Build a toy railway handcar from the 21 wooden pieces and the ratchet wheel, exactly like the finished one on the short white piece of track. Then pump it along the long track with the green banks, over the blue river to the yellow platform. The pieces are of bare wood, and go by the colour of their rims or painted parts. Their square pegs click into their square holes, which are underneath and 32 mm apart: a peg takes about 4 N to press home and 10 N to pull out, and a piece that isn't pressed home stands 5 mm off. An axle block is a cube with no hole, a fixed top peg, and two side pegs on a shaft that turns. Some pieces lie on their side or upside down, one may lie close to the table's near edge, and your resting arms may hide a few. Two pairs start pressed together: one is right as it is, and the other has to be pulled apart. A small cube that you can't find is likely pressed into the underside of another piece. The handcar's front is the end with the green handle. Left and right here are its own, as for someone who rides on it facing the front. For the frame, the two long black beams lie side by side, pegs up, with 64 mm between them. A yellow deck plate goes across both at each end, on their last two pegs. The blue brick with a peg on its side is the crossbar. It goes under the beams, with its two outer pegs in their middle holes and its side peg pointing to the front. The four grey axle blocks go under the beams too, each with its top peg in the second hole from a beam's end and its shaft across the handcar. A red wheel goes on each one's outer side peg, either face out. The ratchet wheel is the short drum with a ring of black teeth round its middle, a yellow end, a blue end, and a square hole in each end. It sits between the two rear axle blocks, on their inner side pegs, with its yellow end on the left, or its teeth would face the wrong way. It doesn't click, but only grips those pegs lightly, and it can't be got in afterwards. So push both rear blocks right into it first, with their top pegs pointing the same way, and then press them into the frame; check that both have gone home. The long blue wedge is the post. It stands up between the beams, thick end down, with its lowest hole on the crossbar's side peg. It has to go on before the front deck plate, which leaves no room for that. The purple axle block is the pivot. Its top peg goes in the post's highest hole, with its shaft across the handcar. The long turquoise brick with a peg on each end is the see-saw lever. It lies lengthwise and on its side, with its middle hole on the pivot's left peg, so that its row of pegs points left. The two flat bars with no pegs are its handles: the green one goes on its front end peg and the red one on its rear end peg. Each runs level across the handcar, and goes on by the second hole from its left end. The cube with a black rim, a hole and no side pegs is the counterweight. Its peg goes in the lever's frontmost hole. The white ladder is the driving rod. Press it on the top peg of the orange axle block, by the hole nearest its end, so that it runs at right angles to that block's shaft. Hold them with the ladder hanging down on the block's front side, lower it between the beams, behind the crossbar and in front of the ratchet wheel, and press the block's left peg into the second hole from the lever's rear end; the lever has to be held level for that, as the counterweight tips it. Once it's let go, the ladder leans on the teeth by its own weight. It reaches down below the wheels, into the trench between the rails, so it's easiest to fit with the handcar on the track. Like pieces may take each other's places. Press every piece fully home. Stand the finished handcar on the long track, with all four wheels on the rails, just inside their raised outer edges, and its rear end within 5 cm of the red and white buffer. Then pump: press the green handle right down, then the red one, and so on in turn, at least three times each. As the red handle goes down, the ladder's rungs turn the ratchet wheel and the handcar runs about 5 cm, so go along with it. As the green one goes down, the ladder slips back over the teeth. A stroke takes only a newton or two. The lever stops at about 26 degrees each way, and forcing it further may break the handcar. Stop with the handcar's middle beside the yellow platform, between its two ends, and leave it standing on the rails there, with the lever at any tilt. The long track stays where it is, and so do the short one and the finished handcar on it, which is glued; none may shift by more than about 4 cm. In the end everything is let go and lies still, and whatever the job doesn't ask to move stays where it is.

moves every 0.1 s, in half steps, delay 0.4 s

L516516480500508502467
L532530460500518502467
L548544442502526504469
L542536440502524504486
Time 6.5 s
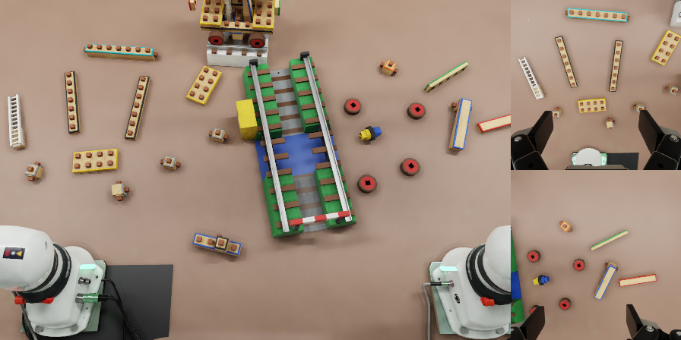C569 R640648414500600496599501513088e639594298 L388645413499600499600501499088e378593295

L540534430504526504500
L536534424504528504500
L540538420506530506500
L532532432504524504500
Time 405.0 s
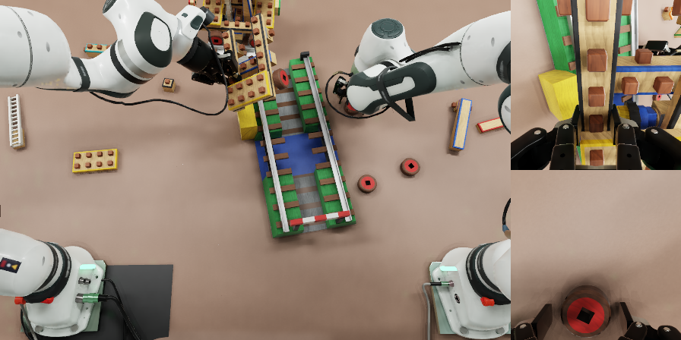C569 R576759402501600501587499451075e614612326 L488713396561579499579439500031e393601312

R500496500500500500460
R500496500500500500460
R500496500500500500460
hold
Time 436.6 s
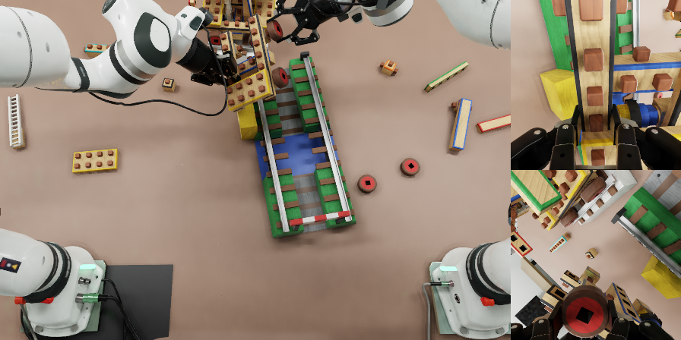C569 R512695422419559496547559434052e620612328 L488714395561579499579439501032e393601312

R496500496 L504496500
R496500496 L504496500
R496500496 L504496500
R496500496 L504496500
R496500496 L504496500
R496500496 L504496500
R498498498 L504496500
R498498498 L504496500
R500496496 L504496500
R500498496 L504496500
R498498496 L504496500
R498496496 L504496500
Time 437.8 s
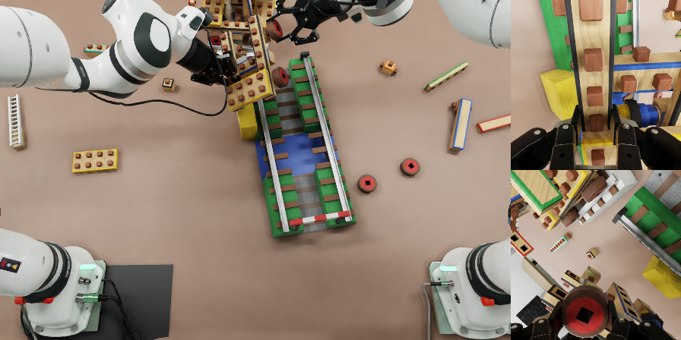C569 R512695422419559496546559434052e620612328 L488714395561579499579439501032e393601312

R498496496 L504496500
R498496496 L504496498
R498496496 L504498498
R496498496 L504498498
R496498494 L502498498
R494498494 L502498498
R494500494 L502498498
R492500494 L502498498
R492502494 L502498498
R492504494 L502498498
R490504494
R490504494
R490504494
R490504494
R490504494
R490504494
R490504494
R490504494
R490504494
R490506494
R490506494
R492506494
R492506494
R492504494
R492504494
R494502494
R494502492
R496500492
R498500492
R498498492
R500498492
R500498492
R502498492
R502496492
R502496492
R502496492
R500498492
R500498492
R498500494
R498500494
R496502494
R494504494
R494504494
R492506494
R490506494
R490508494
R490508494
R490508494
R490508494
R490508494
R490508494
R490508494
R490508494
R490508494
R490508494
R490508494
R490508494
R490508494
R490508494
R492506494
R492504494
R494502492
R494502492
R494500492
R494500492
R494498492
R492498490
R492498490
R492496490
R492496488
R492496488
R490496488
R490496486
R490496486
R488496486
R488498486
R488500488
R488502488
R490504490
R490506492
R490506492
R490508494
R490508494
R490508494
R490508494
R490508494
R490508494
R490508494
R490508494
R490508494
R492508494
R492508494
R492508494
R492508494
R492508494
R492508494
R494506494
R496504494
R500502496
R502498496
R504496496
R508494498
R508494498
R508494496
R508494496
R508496496
R508494496490504498490
R506494496482510496490
R506494496474516496490
R504494496470520496490
R504494496476514496490
R502494496484510496490
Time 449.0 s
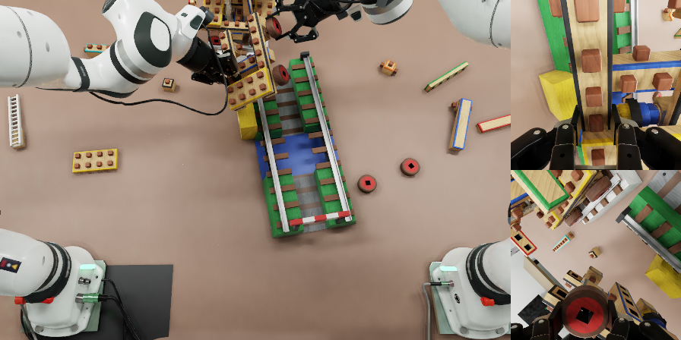C569 R511693423419558496546560434052e619612328 L488713396561579500579439500032e393601312

R502494496490504496490
R502496496492504498490 L500502496
R502496496492502498490 L500502496
R502496496494502498490 L500502496
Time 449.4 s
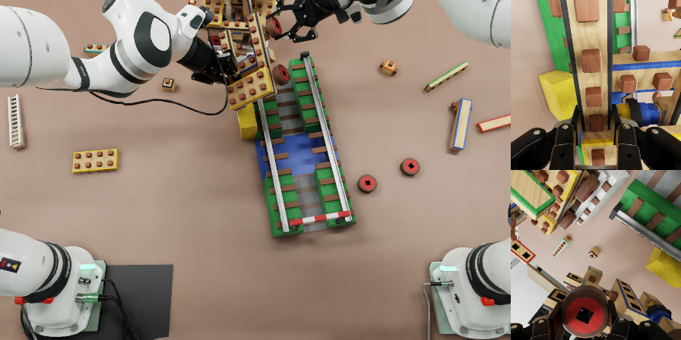C569 R511693423419558496541552425052e620612328 L488713396561579500579439500032e393601312

R502496496494502496490 L500502496
R502496496494502496490 L500502496
R502496496494502496490 L500502496
R502496496494502496490 L500502496
R502496496494502496490 L500502496
R502496496494502496490 L500502496
R502496496494502496490 L500502496
R502496496494502496490 L500502496
R502496496494502496490 L500502496
R502496496494502496490
R502496496494502496490
R502496496494502496490
R502496496494502496490
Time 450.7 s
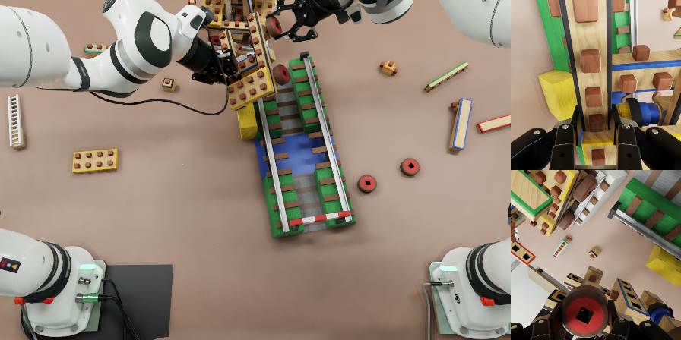C569 R511693423419558496540551424052e620612328 L488713396562579500579438500032e393601312

R504496496494502496490
R506494498494502496490
R508494498494502496490
R510492498494502496490
R512492498494502496490
R514490500496502496490
R514490500
R514490500
R514490500
R514490500
R512488500488508496490
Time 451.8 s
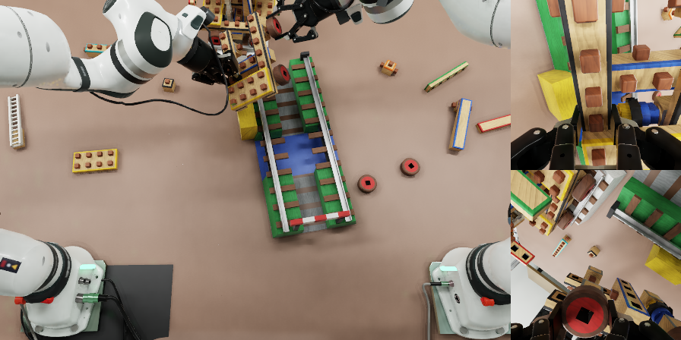C569 R511693422419558496540551424052e620612328 L489713395562579499579438500032e393601312

R510488502482512496490
R506488502478516496490 L496502500
R504490502476518494490 L494502502
R502490502484514496490 L494504502
R500492500490508496490 L494504500
R500492500496504496490 L494504500
